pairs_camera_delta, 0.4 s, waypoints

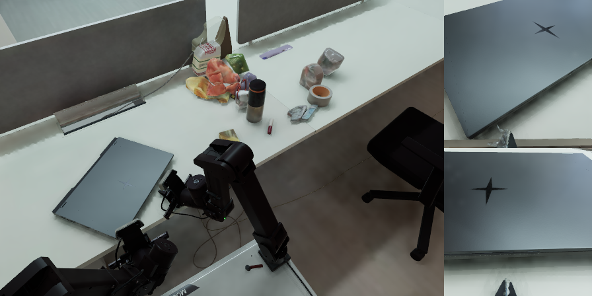R -207 152 979, -88 -9 47, 40 -69 60, 0. L -266 257 843, -51 -35 78, 84 -41 37, 0. Camera 852, 0 -65 -76

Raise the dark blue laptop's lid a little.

R: position x=-11 y=-2 z=+5 rotation rx=+0.6 ry=-2.7 rz=-1.4 | L: position x=+0 y=-1 z=+0 rotation rx=+0.2 ry=-0.1 rz=+0.0
